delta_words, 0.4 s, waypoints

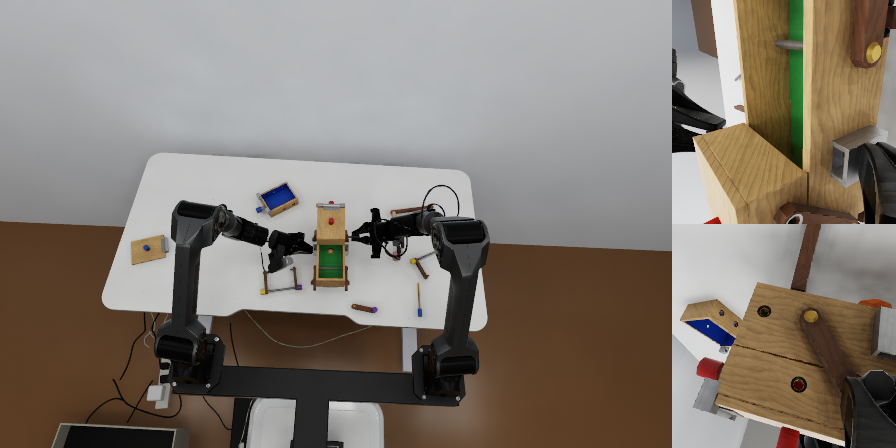R 87 1052 511, -71 68 18, -1 25 -97, 15. L -57 1103 488, 82 57 0, -57 82 2, 0. Camera 1200, 2 89 46, 100 -2 0

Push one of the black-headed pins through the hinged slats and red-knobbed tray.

R left 19 up 2 near 5 ccw 2 tipleft 1 close 15 L right 3 up 3 near 1 tipaway 0
